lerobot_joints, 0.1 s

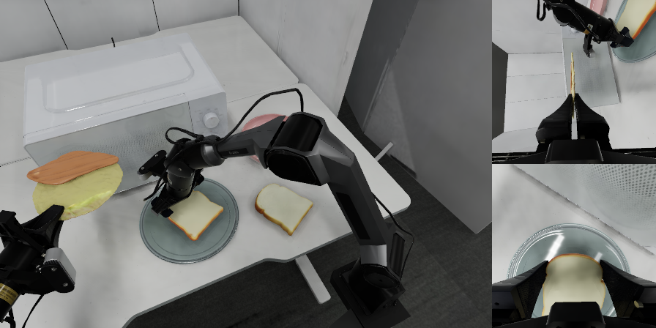R joints 41 126 -86 -9 38 16, 370 3 37, 25 15 -96, 52 -85 0, 90. L joints 12 63 -11 61 -55 53, 276 208 249, 84 -53 -14, -11 8 -99, 3. Camera -112 21 727, 58 -26 -77, -40 -92 0
{"right_j1.pos": 41.5, "right_j2.pos": 125.9, "right_j3.pos": -86.4, "right_j4.pos": -8.9, "right_j5.pos": 38.0, "right_j6.pos": 16.2, "right_grip.pos": 90, "left_j1.pos": 12.1, "left_j2.pos": 62.6, "left_j3.pos": -11.2, "left_j4.pos": 61.0, "left_j5.pos": -54.9, "left_j6.pos": 52.8, "left_grip.pos": 3}

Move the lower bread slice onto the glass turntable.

{"right_j1.pos": 41.9, "right_j2.pos": 127.1, "right_j3.pos": -85.6, "right_j4.pos": -9.1, "right_j5.pos": 36.4, "right_j6.pos": 16.3, "right_grip.pos": 88, "left_j1.pos": 12.1, "left_j2.pos": 62.6, "left_j3.pos": -11.2, "left_j4.pos": 61.0, "left_j5.pos": -54.9, "left_j6.pos": 52.8, "left_grip.pos": 0}
